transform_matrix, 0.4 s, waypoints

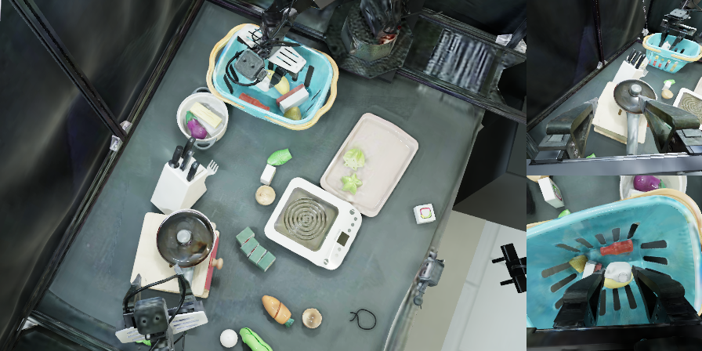R 174 -235 103, 9 34 -93, 98 -21 2, 40. L 165 247 222, 55 -75 -37, -80 -60 3, 62. Camera -47 257 1250, 11 -24 -96, -91 -41 0
right matrix: 0.191 0.977 0.091 0.174 0.915 -0.211 0.345 -0.235 0.356 0.017 -0.934 0.103; gripper: 0.040
left matrix: 0.238 -0.802 0.548 0.165 -0.279 -0.596 -0.753 0.247 0.930 0.026 -0.366 0.222; gripper: 0.062

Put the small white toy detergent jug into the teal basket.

right matrix: 0.205 0.976 0.076 0.173 0.916 -0.219 0.336 -0.235 0.345 0.000 -0.939 0.082; gripper: 0.000
left matrix: 0.236 -0.803 0.548 0.165 -0.281 -0.596 -0.752 0.247 0.930 0.024 -0.366 0.223
